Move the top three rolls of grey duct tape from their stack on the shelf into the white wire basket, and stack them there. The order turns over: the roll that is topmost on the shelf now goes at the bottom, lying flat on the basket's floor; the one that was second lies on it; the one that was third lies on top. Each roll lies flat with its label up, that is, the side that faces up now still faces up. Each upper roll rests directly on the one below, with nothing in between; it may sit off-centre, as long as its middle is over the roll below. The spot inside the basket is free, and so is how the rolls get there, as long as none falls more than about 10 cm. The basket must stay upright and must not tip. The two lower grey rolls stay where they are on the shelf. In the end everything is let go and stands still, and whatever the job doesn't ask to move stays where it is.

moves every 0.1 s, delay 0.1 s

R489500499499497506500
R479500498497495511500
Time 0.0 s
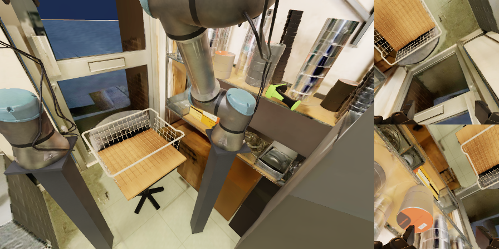C538 R552518486488588546402498479087 L347518440492588546402502478087

R459494496497492522500
R443488494496489531500
R430475493498489539500
R422464493499490545500
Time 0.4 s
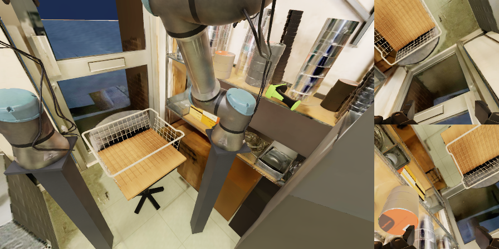C538 R544518485472586543405482473087 L347518440492588546402502478087

R423449496502493548500
R426437500504497550500
R437424506506502551500
R446416512507506551500
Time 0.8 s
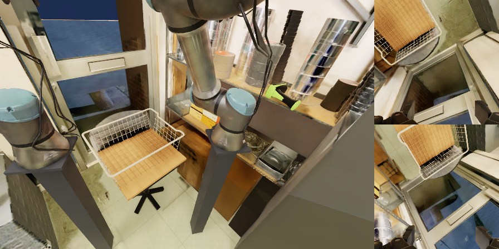C538 R523505483435565539424444467087 L347518440492588546402502478087

R463409520508512550500
R476406526509516548500
R496406533509522546500
R511408539508526544500
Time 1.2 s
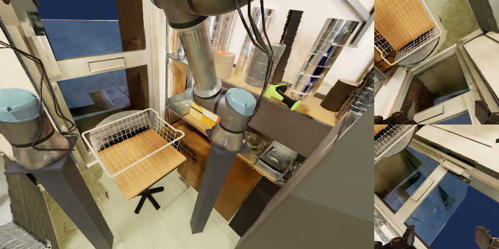C538 R513484488419531549450419468087 L347518440492588546402502478087

R531416545506531541500
R547423549504534539500
R565435551500538536481
R578446552498540533481
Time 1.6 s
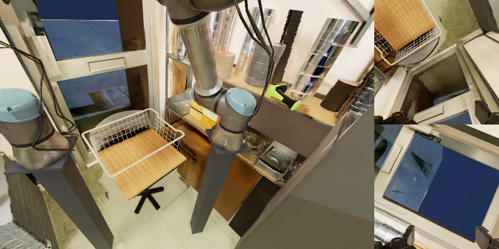C538 R518466497426504567471408473087 L347518440492588546402502478087

R592462552493542530465
R602476551490543527465
R611493546485544524460
R617507542482543521468
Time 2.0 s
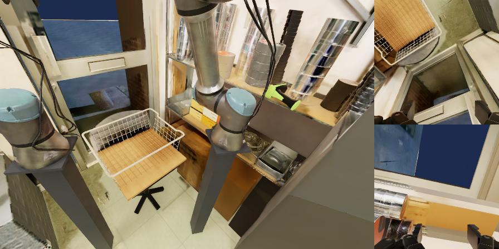C538 R538455510453491588489402484063 L347518440492588546402502478087

R620523534478542518464
R620535528474541516469
R618548519470538514466
R615558511467536513471
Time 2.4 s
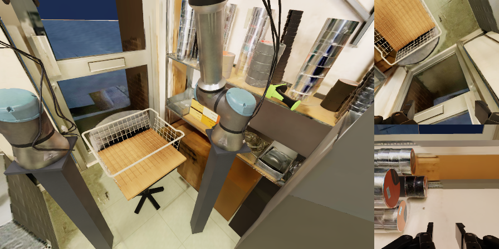C538 R570459520492504600505400505026 L347518440492588546402502478087

R610567501464533511474
R606574493461531510478
R598579483458528509488
R592583475455525508493
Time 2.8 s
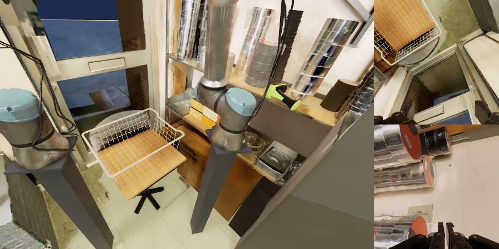C538 R594473521514530594517405528004 L347518440492588546402502478087

R580580468455520507500
R570576463455517507500
R554562465462512506500
R542550469468508505500
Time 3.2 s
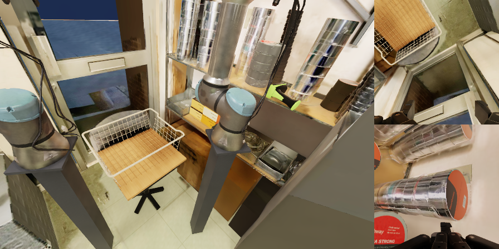C538 R614492515527563573531422555000 L347518440492588546402502478087

R527533478478505503500
R516520486486503502500
R509510492493501501500
R504505496496501501500
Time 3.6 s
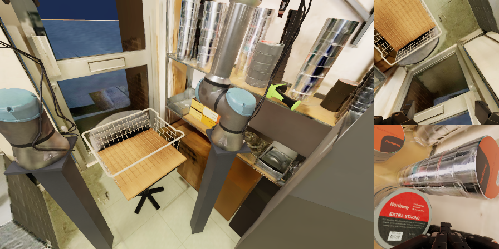C538 R622502509529577556536437568000 L347518440492588546402502478087

R502502498
R501501499
hold
hold
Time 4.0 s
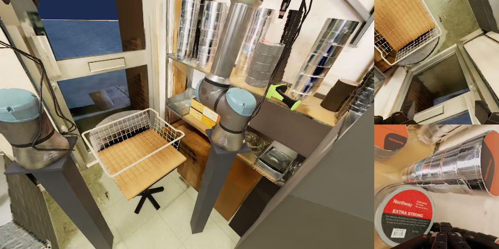C538 R622503509528579554537439570000 L347518440492588546402502478087

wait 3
R504508509501499499500
R509517517
R514528528502498499500
R518536535
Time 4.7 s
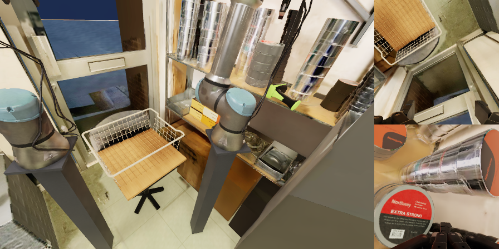C538 R624505511529579555536438570000 L347518440492588546402502478087

R520540539502498499500
R521542540502498499500
R520541539
R520540538502498499500
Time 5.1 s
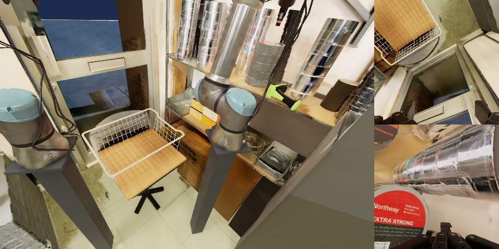C538 R628513519528578556535437569000 L347518440492588546402502478087

R518539534
R516539530
R512539524
R509539518
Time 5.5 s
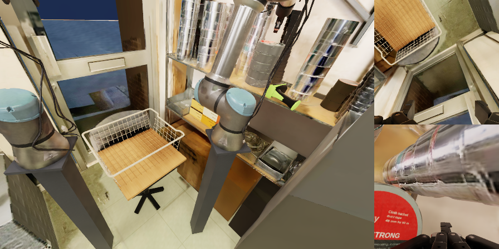C538 R632522528528577558534436569000 L347518440492588546402502478087

R506537513
R505535509
R501526501
R498518495499500501500
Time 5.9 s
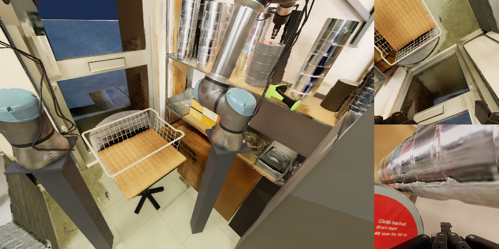C538 R634531531528576558533435569000 L347518440492588546402502478087

R494510488497500501500
R491504482496500502500
R490501478495500502500
R488501475495500502500
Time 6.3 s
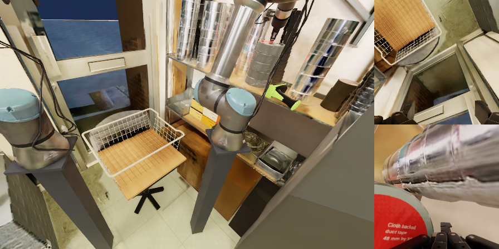C538 R632534529527578557534437570000 L347518440492588546402502478087

R488501473494500503500
R487501472494500503500
R487501472494500503500
R487500473494500503500
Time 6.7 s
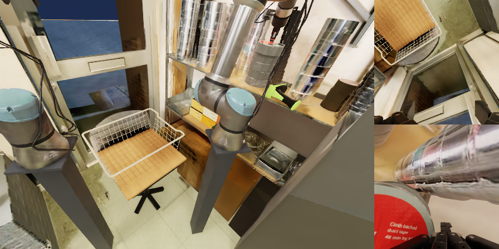C538 R630534524526581553535441573000 L347518440492588546402502478087

R491487478497500501500
R495473483500500500500
R490462474507503496521
R483454464513507493521
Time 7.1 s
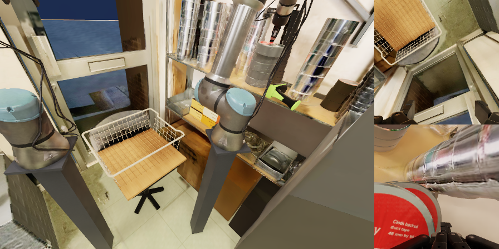C538 R628531518525582551536443574000 L347518440492588546402502478087

R472458449518511490540
R463465436521514488540
R458472430522516486540
R456477426522517485540
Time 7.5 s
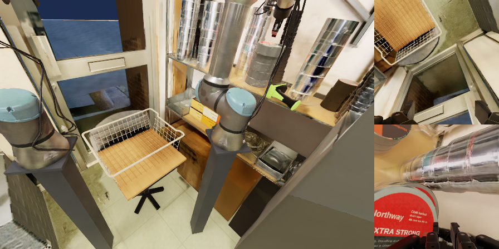C538 R622522507534573559537432563027 L347518440492588546402502478087

R461482435519515487540
R468486444516513489540
R478491462511509492539
R487495476507505495529
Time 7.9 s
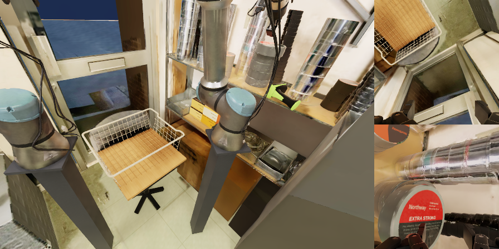C538 R613516491549559564536419546064 L347518440492588546402502478087

R493498487504503497518
R497500493502501498509
R498500497
hold
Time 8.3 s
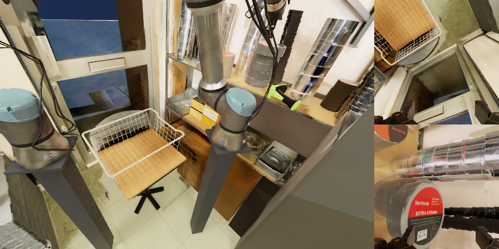C538 R611515487554554565535416541087 L347518440492588546402502478087

hold
hold
hold
hold
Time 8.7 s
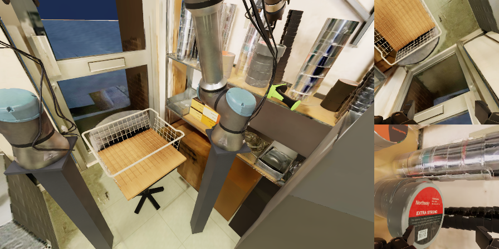C538 R610516487554553565534415541087 L347518440492588546402502478087

hold
R499512499502500498500
R498524498505500495500
R497536496509500493500
R496545495511501491500
R496549494513501490500
R495550494513501489500
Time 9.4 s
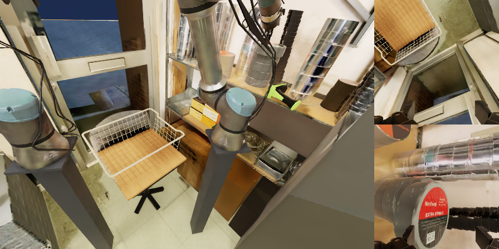C538 R610523486556546568530411536087 L347518440492588546402502478087

R497547496513500489500
R498542498513500489500
R504530505512500489500
R509519510512500490500
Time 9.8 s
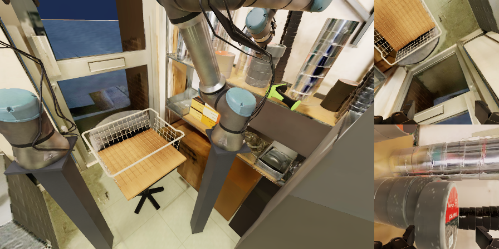C538 R609535485561532573520405524087 L347518440492588546402502478087

R513508516512500490500
R516502519512500490500
R517498520511500491500
R517497520510500492500
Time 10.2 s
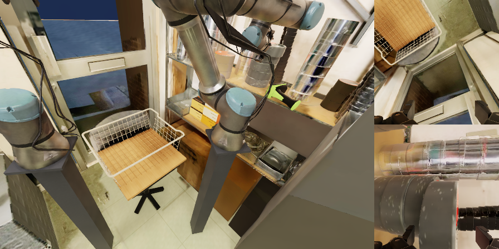C538 R612537488563521575513402516087 L347518440492588546402502478087

R512496514508500494500
R507495508505500496500
R503495504503500498460
R501495501501500499460
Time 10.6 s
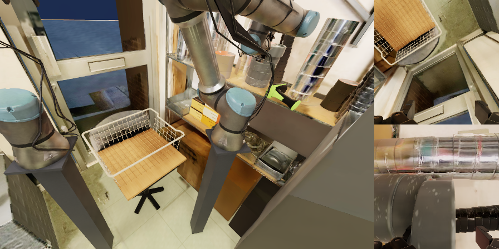C538 R615536492563512576507401509087 L347518440492588546402502478087

R500496500501500500460
R500496500
R500495500500500500460
R500495500500500500460
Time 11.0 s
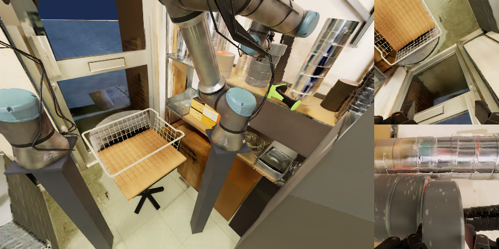C538 R615536492563511576507401509055 L347518440492588546402502478087

R500494500500500500460
R500494500500500499460
R500489500501500499460
R500484500
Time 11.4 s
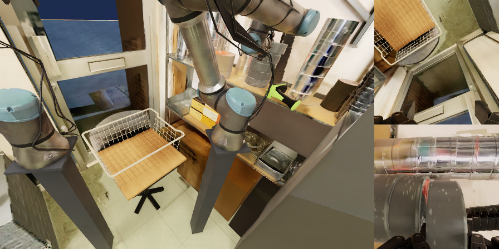C538 R615535492563512576507401509051 L347518440492588546402502478087

R500473500
R501463501
R501458501
R501455500
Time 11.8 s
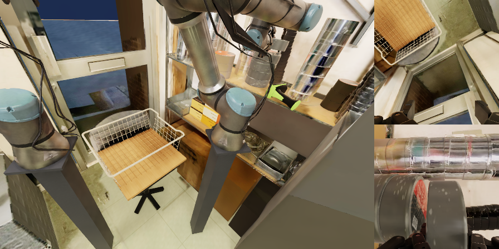C538 R615530492563511577507401508051 L347518440492588546402502478087

R500465500
R500475500
R500485500
R500491500
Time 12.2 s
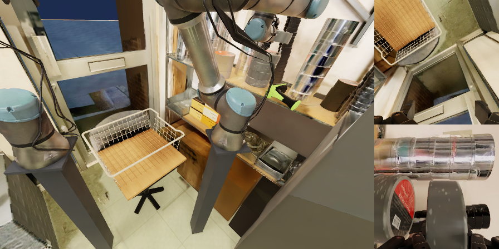C538 R615522492563511577507401508051 L347518440492588546402502478087

R500495500
R500496500
R500497500
hold
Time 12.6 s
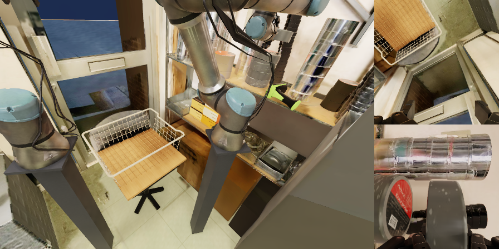C538 R615520492563511577507401508051 L347518440492588546402502478087

hold
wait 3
R485501499499498500490
R471501498499495501490
R445501504499489501490
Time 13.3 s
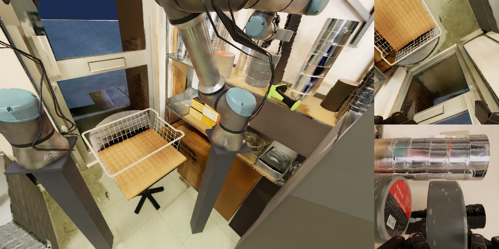C538 R614519492563510577506401508051 L347518440492588546402502478087

R423502509499483501490
R405502518498477501490
R393502524498472501490
R385503525497469502490
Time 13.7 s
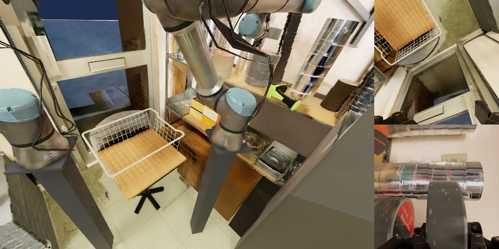C538 R595519495551511585506401510051 L347518440492588546402502478087

R380504524497467502490
R378509522497466502490
R377512520496465501490
R378521517496464501490
